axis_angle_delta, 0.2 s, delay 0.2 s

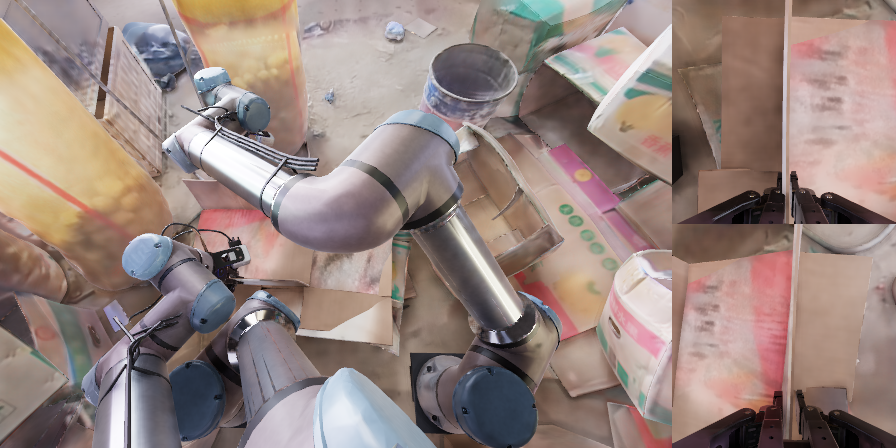R 540 276 237, -27 -7 -96, 96 -2 -27, 15. L 250 281 213, 11 -14 -98, 99 -5 12, 5. Camera 75 0 941, 43 2 -90, 2 -100 -2

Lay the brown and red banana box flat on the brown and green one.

right position: 3.1 0.0 -0.8; rotation: 0.02 -1.00 -0.01 3.2; gripper: 5.8
left gripper: 0.0
